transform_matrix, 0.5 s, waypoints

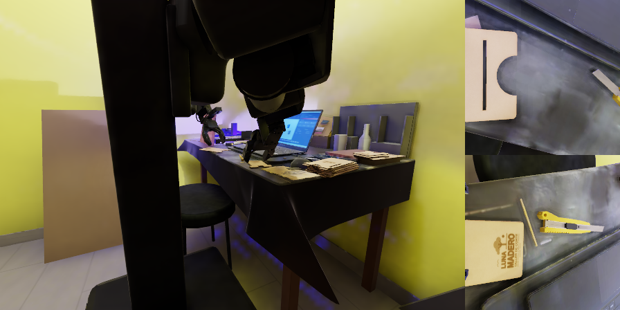R 185 -17 41, 23 73 -64, 96 -26 5, 63. L 183 406 34, 18 -48 -86, -93 -35 0, 100. Camera -208 -630 198, 42 89 -20, 91 -43 0
right matrix: 0.129 0.965 0.231 0.185 0.631 -0.259 0.732 -0.017 0.765 0.051 -0.642 0.041; gripper: 0.063
left matrix: 0.305 -0.935 0.182 0.183 -0.805 -0.355 -0.475 0.406 0.509 -0.002 -0.861 0.034; gripper: 0.100

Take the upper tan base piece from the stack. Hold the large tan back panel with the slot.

right matrix: 0.104 0.960 0.259 0.175 0.638 -0.264 0.723 -0.015 0.763 0.090 -0.640 0.026; gripper: 0.043
left matrix: 0.307 -0.934 0.180 0.183 -0.804 -0.356 -0.476 0.409 0.509 0.001 -0.861 0.006
